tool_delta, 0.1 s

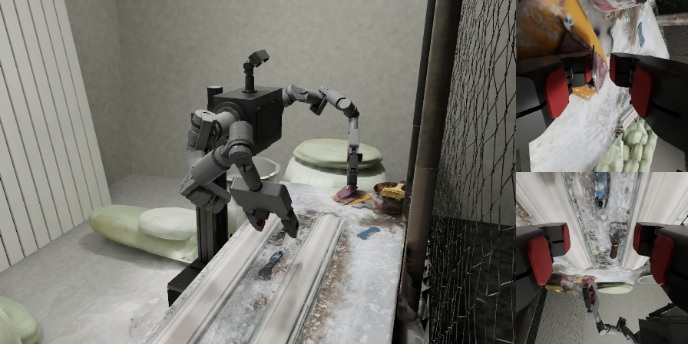R 67 732 1429, 25 78 57, -91 0 41, 106. L 445 799 1992, -13 58 -80, -13 -81 -57, 43. Base. Head 8 52. Camera 853, 0 34 94, 100 0 0

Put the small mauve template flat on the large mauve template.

R500500500500500500499 L499505496500500500523 B500500500 E500499
